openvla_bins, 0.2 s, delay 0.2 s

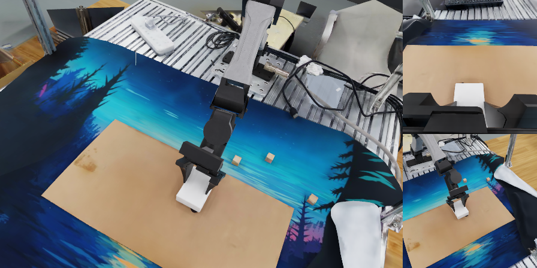R -11 137 720, -41 90 15, -88 -43 21, 56. Camera 680, 10 -60 -79

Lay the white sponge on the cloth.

129 92 140 124 127 130 52
